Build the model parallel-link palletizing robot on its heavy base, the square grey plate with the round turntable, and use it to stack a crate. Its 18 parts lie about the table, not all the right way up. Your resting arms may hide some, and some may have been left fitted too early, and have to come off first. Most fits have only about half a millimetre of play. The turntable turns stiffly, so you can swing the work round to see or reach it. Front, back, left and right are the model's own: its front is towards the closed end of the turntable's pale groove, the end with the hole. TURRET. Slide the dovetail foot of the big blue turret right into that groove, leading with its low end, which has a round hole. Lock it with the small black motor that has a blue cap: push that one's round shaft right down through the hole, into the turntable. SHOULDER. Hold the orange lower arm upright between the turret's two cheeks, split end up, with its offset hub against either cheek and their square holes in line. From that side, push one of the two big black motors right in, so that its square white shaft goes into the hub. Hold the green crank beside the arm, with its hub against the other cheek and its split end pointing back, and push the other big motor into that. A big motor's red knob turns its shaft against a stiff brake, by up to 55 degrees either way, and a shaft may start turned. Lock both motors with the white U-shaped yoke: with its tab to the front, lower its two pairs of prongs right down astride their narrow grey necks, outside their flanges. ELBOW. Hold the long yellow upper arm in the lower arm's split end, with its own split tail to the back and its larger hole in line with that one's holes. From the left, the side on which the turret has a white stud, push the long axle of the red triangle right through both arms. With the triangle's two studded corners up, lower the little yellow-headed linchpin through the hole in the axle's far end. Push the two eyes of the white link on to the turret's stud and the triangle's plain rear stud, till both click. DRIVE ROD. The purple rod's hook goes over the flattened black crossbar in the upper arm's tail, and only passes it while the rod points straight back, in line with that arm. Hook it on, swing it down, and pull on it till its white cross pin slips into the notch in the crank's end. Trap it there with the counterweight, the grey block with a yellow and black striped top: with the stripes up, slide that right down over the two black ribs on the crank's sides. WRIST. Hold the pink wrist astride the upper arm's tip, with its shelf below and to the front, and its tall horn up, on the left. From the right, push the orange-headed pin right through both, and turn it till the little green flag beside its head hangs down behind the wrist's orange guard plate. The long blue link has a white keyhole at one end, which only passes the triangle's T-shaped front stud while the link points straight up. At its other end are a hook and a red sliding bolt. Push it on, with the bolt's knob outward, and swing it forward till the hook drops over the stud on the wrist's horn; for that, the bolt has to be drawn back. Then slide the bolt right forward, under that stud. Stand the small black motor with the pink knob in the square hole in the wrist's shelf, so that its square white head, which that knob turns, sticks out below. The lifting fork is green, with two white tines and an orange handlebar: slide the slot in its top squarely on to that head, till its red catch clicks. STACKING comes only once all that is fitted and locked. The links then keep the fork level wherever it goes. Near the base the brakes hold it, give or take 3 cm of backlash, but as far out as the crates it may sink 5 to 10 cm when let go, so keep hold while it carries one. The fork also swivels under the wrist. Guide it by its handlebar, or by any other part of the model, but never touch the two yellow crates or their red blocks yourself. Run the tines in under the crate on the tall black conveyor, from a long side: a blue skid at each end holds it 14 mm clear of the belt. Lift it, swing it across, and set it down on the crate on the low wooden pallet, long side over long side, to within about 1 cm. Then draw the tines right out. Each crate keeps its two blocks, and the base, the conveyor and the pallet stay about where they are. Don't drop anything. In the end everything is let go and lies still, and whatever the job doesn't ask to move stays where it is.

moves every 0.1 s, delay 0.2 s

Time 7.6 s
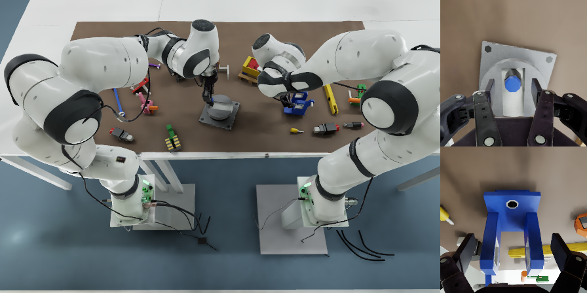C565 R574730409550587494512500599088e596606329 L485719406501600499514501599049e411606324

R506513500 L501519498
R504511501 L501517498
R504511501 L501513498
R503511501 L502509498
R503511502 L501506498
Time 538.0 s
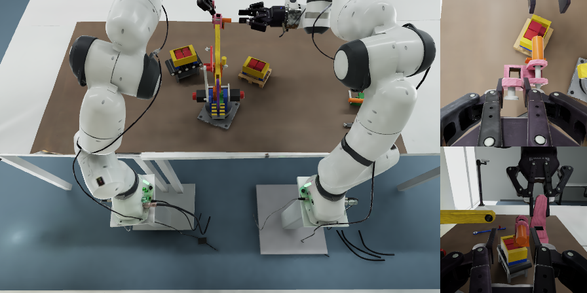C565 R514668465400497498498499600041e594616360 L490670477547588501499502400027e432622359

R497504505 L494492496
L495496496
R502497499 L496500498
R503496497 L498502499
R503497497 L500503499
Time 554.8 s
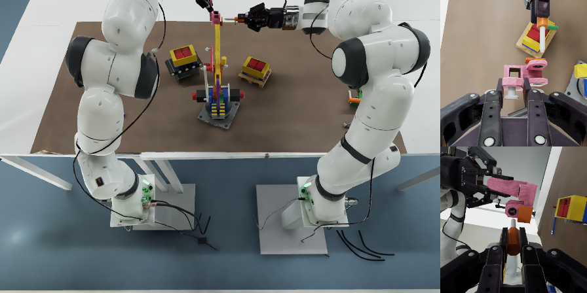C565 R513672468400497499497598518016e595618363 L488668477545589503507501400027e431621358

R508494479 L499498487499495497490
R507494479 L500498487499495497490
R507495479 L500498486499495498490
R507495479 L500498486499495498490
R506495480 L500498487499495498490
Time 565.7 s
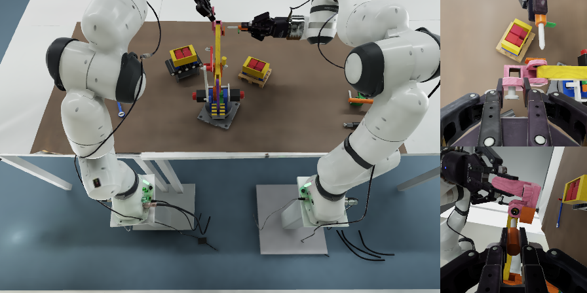C565 R516671455400496500496598517016e598612352 L490668464548588496501495400027e425615351

L501501495
L501501494
L500500493
L500500493
L500500492
L499499492
L499499492
L499498492
L498497492
L498497493
L498497493
L497497492
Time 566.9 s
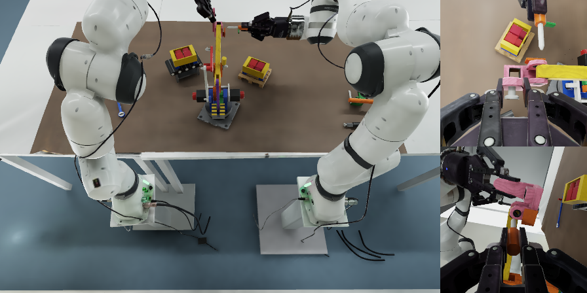C565 R516671455400496500496598517016e598612352 L491669464548588496501494400027e425615350

L497497493
L497498495
L498499498
hold
L500501502
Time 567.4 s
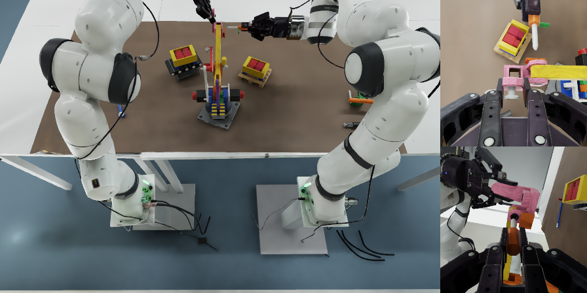C565 R516671455400496500496598517016e598612352 L490668462549587496500496400027e423613348

L501501502
L501500502
L500500502
L500500503
L500500503
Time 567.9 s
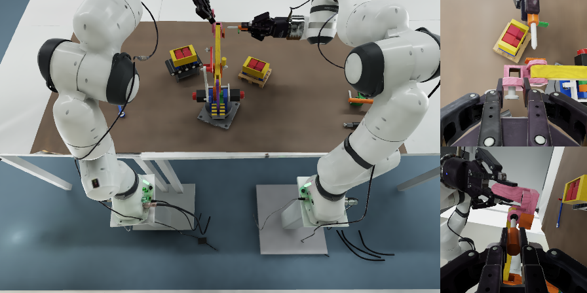C565 R516671455400496500496598517016e598612352 L490668461549587496501495400027e422613348

L500500503
L500500503
L500500503
L500500503
L500500502
L500501502
L500501502
L500502502
L500502502
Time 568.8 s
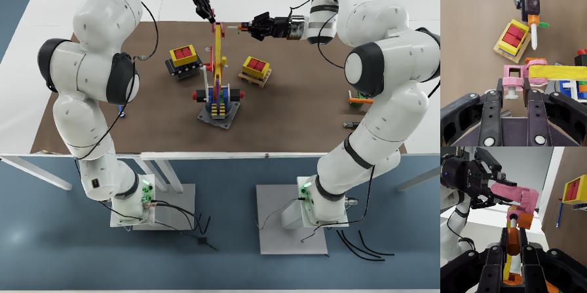C565 R516671455400496500496598517016e598612352 L490668461549587496501495400027e423613348

L500502502
L499501502
hold
hold
hold
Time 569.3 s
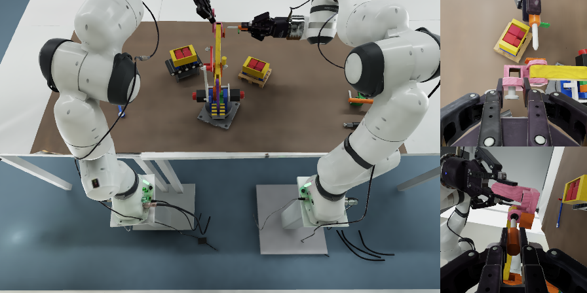C565 R516671455400496500496598517016e598612352 L490668462548588497501495400027e423613348

hold
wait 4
R497500500
R494500500
R493500500
R490500500
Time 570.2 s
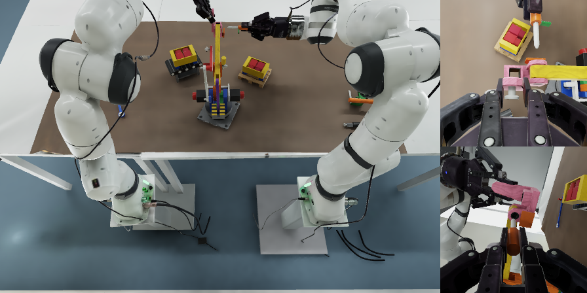C565 R516671455400496499496598517016e598612352 L490668462548588496501495400027e423613348

R489500501
R490499502
R491498503
R491497503
R491497504
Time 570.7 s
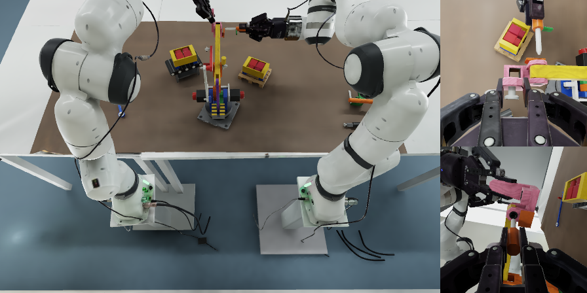C565 R514671454400497499496599517016e597612352 L490668462548588496501495400027e423613348

R491497504
R493497504
R494497505
R496497505
R496497505
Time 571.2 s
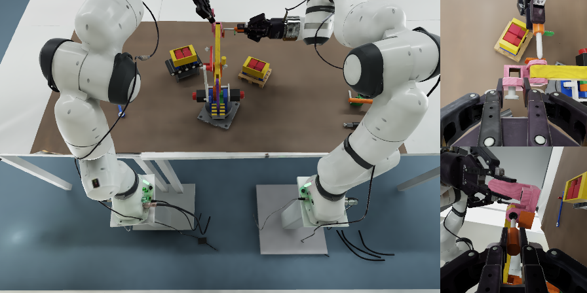C565 R512671453400497499496599517016e597612352 L490668462548588496501495400027e423613348

R496498504
R497499503
R499500502
R500501502
R501501502
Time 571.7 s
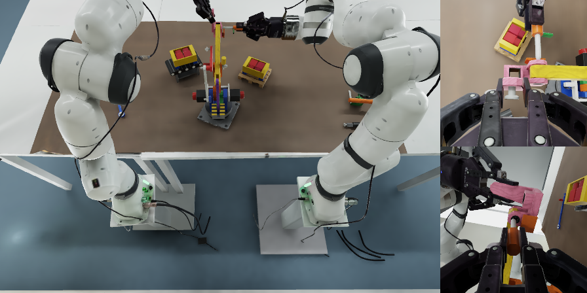C565 R511670454400496500496598517016e597612352 L490668462548588496501495400027e423613348

R501501502
R501501502
hold
hold
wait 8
R499499498
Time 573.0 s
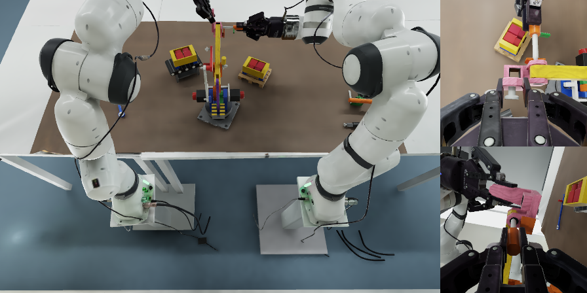C565 R512671455400496500496598517016e597612353 L490668462548588496501495400027e423613348

R500499498
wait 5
R503500498500499499490
R506500498
R504500497
R502500497
R500501497
R498501496
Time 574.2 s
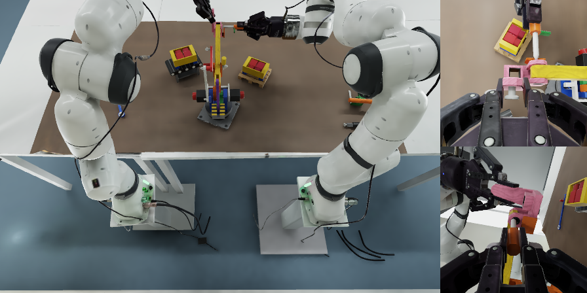C565 R512670455400495500495598517016e597612353 L490668462548588496501495400027e423613348

R498501496
R498501497
R499501497
R500501497
R500501497
R500501497
R500501497
R500501497
R500501497
R500501498
hold
